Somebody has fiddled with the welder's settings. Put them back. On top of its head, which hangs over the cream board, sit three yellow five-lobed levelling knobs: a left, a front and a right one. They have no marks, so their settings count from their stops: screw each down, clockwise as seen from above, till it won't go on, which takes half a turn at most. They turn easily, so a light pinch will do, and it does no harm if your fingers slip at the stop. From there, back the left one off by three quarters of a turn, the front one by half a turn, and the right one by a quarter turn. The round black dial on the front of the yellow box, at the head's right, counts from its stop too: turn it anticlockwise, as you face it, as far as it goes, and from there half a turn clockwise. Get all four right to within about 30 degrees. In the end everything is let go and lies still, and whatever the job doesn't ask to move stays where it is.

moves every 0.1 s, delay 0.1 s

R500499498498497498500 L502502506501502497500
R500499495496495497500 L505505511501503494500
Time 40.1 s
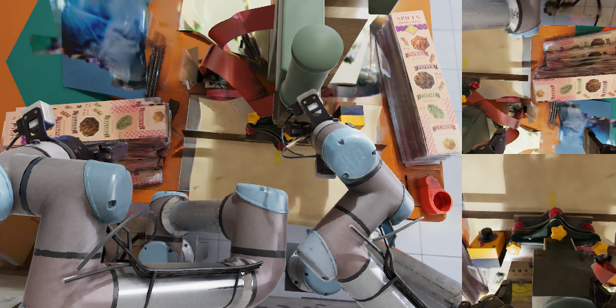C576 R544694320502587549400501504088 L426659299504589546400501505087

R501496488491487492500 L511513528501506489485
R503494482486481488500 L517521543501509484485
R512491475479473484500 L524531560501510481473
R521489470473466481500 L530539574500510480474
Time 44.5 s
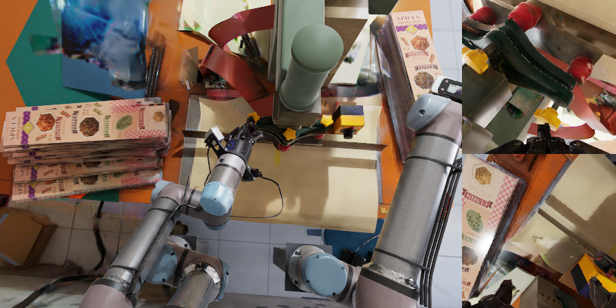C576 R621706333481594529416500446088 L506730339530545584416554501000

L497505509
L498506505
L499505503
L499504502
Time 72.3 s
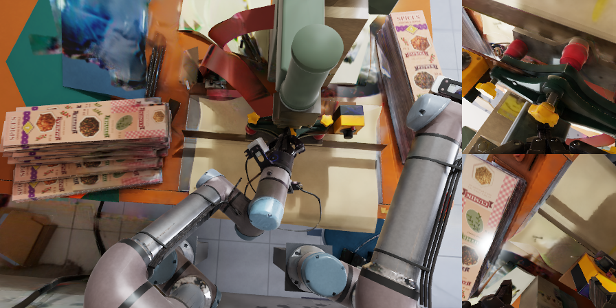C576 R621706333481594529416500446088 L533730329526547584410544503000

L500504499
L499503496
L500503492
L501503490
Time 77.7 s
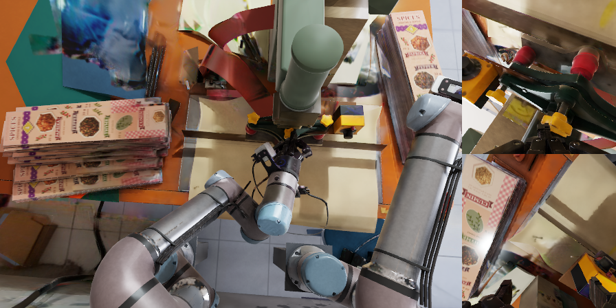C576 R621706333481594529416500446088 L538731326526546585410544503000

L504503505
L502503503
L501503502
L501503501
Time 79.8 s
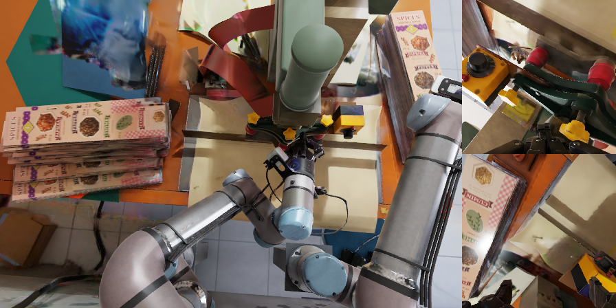C576 R621706333481594529416500446088 L548729325515547587415551487000

L559504530497479490500
L550506535497484492500
L540507537497489494500
L528507532498493496500
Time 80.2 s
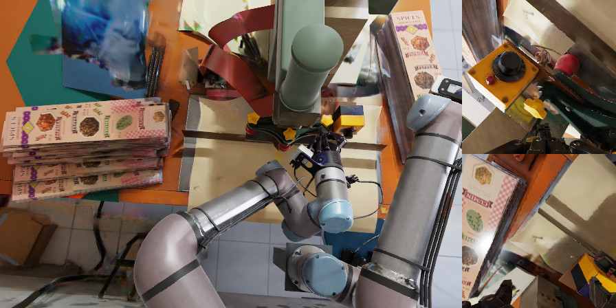C576 R621706333481594529416500446088 L561730331505549587422557472000

L518506526498497498500
L510508518
L506509512
L503508507
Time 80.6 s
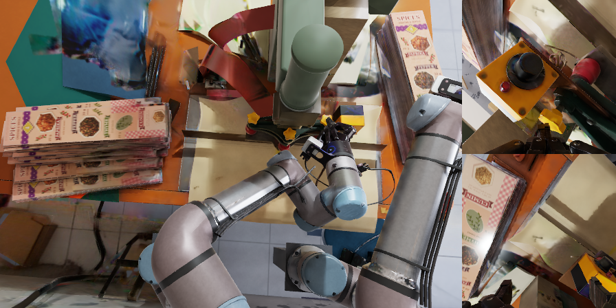C576 R621706333481594529416500446088 L565732337503550587424557469000

L502505504
L501503503
L500502502
L500502502
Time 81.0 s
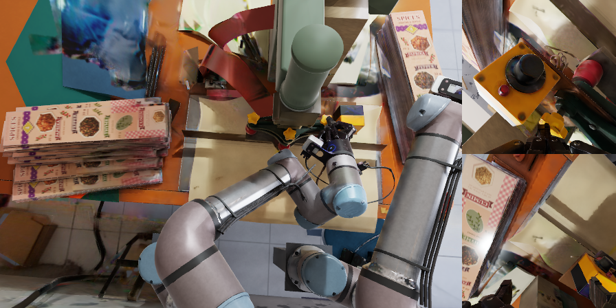C576 R621706333481594529416500446088 L565732338503550587424558469000

L500502501
L500502501
L500502501
L500502501
L500502501
L500502501
L500502501
L500502501
L498502499
L496502497
L494502497
L491502497
L493502498
L495502499
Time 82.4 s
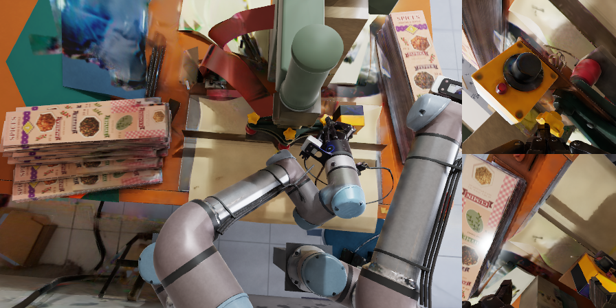C576 R621706333481594529416500446088 L564732337503550587424558469000

L497502499
L498502499
L499502500
L499502500
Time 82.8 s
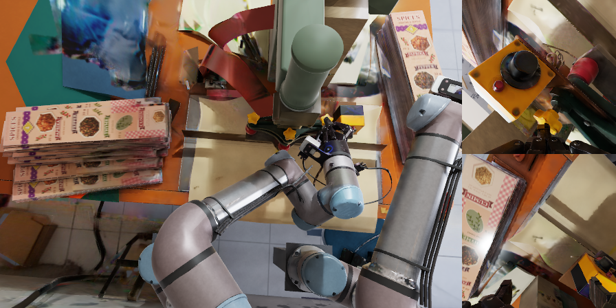C576 R621706333481594529416500446088 L563732337503550587424558469000

L499502500
L499502500
L499502500
L499502500
L499502500
L499502500
L499502500
L497502501
L494502502
L493502504
L492502507
L493502506
L495502505
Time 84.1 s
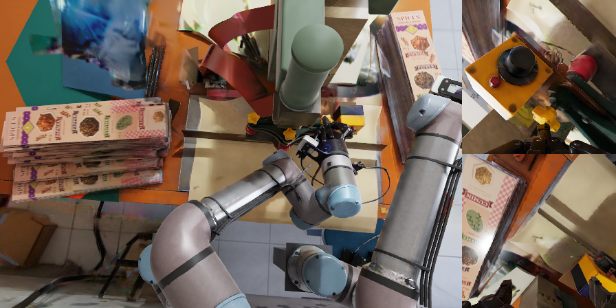C576 R621706333481594529416500446088 L562732338503550587424558470000

L497502503
L498502501
L499502501
L499502500
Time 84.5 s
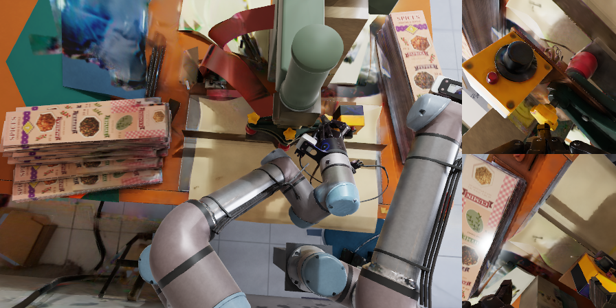C576 R621706333481594529416500446088 L561732339503550587424558470000

L499502500
L499502500
L499502500
L499502500
L499502500
L499502500
L499502500
L499502503
L499502507
L500502509
L502502512
L503502510
L503502507
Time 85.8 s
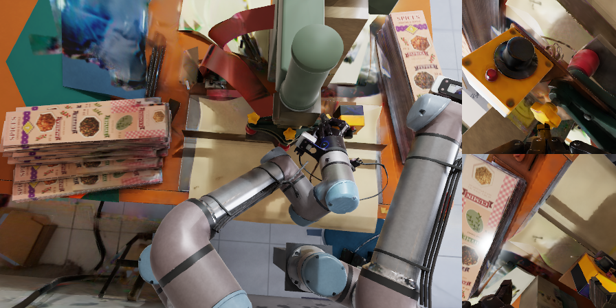C576 R621706333481594529416500446088 L561732341503550587424558469000

L502502504
L501502502
L501502501
L500502501
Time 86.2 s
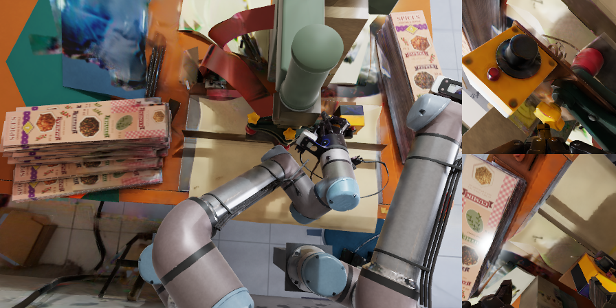C576 R621706333481594529416500446088 L562732342503550587424558469000

L500502501
L500502501
L500502501
L500502501
L500502501
L500502501
L500502501
L500502501
L503502502
L505502504
L508502504
L510502503
L509502502
L507502501
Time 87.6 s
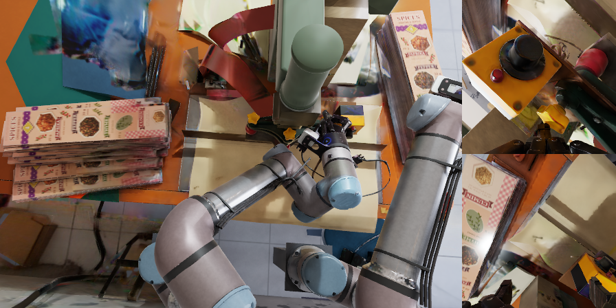C576 R621706333481594529416500446088 L563732343503550587424558469000

L505502500
L503502500
L502502500
L501502500
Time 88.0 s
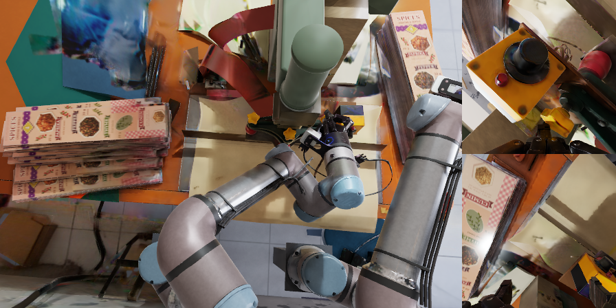C576 R621706333481594529416500446088 L564732343503550587424558469000

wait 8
L503502499
L505502498
L506502496
L507502495
L506502495
L504502496
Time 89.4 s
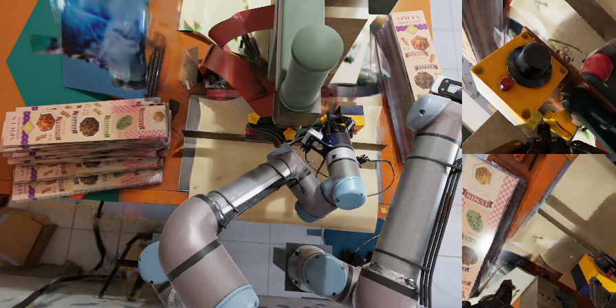C576 R621706333481594529416500446088 L566732342503550587424558469000

L503502498
L501502499
L501502499
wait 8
L501502497
L502502495
L503502493
L502502492
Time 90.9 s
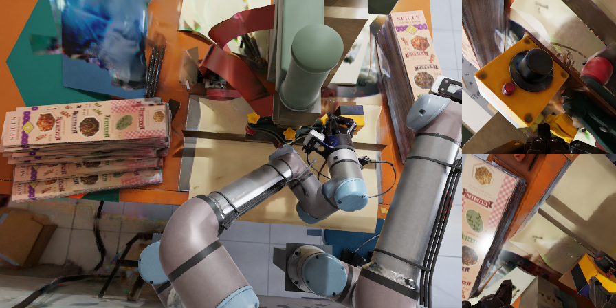C576 R621706333481594529416500446088 L567732341503550587424558469000

L502502493
L501502495
L500502496
L500502497
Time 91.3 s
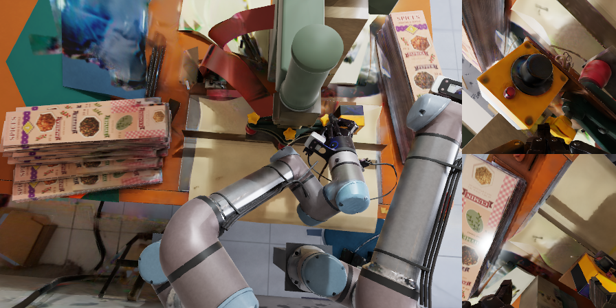C576 R621706333481594529416500446088 L567733340503550587424558469000

L500502498
L500502498
L500502499
L500502499
L499502499
L499502499
L500502499
L500502499
L500502499
L500502499
L499502502
L499502505
L497502507
L495502509
L495502508
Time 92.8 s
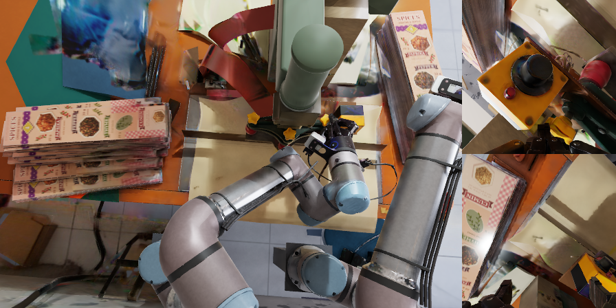C576 R621706333481594529416500446088 L567733340503550587424558470000

L496502506
L497502504
L498502502
L498502501
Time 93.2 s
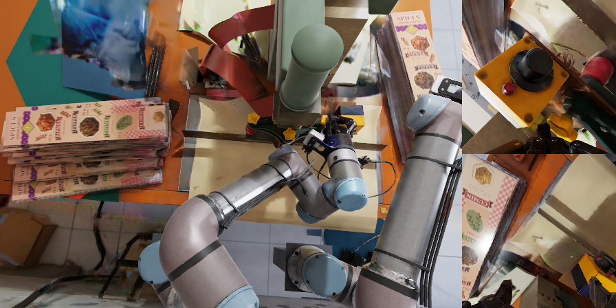C576 R621706333481594529416500446088 L566733342503550587424558469000

L499502501
L499502501
L499502501
L499502501
L499502501
L499502501
L499502501
L499502501
L499502500
L497502501
L494503502
L491503502
L488503502
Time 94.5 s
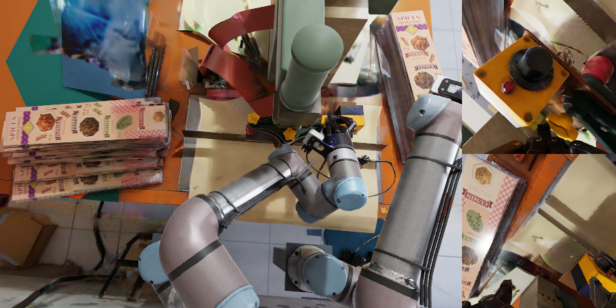C576 R621706333481594529416500446088 L566733342503550587424558470000

L490503501
L493503501
L495503500
L497503500
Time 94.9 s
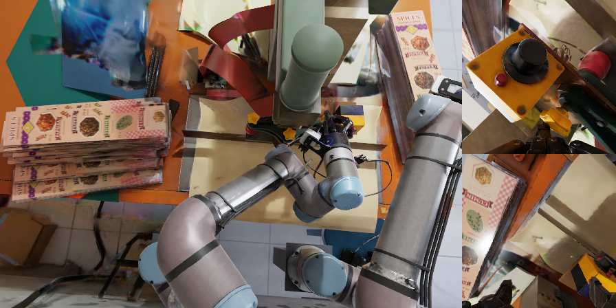C576 R621706333481594529416500446088 L564732342503550587425558470000

L498503500
L498503500
L499503500
L499503500
L499503500
L499503500
L499503500
L499503500
L499503500
L499500500
L499497500
L498495492
L497493484500500501500
L503492465501502511514
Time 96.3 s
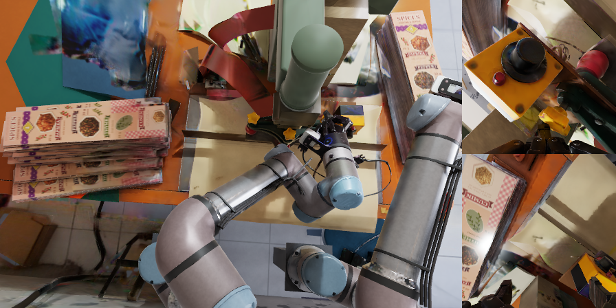C576 R621706333481594529416500446088 L564732342503550586424557469000

L508491449502505521506
L518496447503507534528
L527501450505510545528
L534506462506511552534
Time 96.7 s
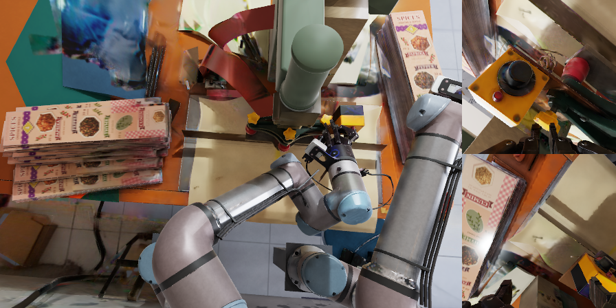C576 R621706333481594529416500446088 L566731330497549587413542473007

L538512472506511557540
L539516484507510559529
L539518493508509560523
L533518502509507555507
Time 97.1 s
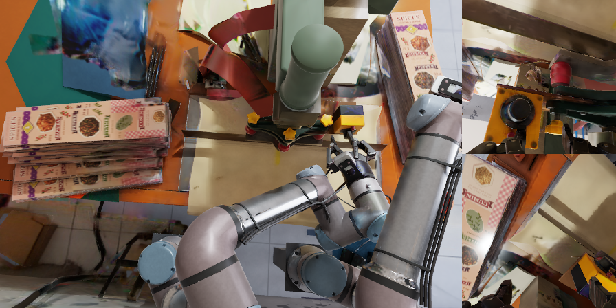C576 R621706333481594529416500446088 L575735324483540590402498483048

L527518508509506549505
L519514510508504538500
L513511510507502528500
L507507507505501518500
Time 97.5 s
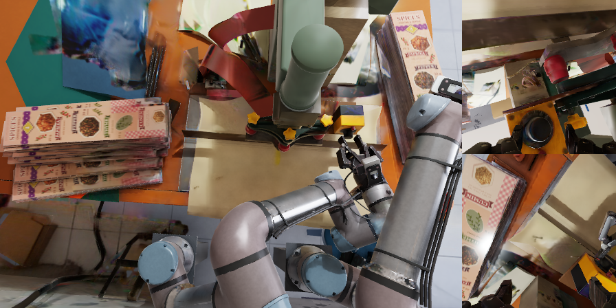C576 R621706333481594529416500446088 L581739326475525594409462486052

L504504504503500510500
L502502502502500505500
hold
hold
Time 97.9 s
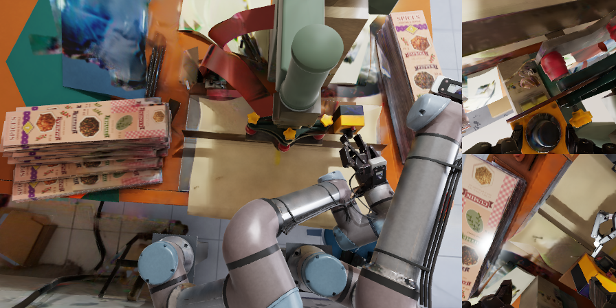C576 R621706333481594529416500446088 L582740327474520594412454485052

hold
hold
hold
hold
